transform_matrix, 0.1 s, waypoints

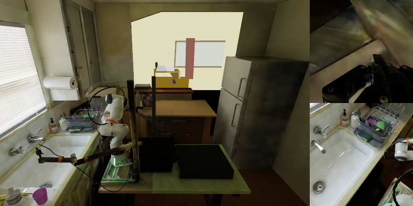R 298 -438 37, 57 4 -82, 39 87 31, 0. Camera -379 1182 1177, 2 -93 -37, -100 -2 0
matrix: -0.723 0.388 0.572 0.298 0.497 0.867 0.039 -0.438 -0.481 0.312 -0.819 0.037; gripper: 0.000

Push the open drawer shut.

matrix: -0.716 0.386 0.582 0.290 0.499 0.865 0.040 -0.437 -0.488 0.319 -0.812 0.043; gripper: 0.001
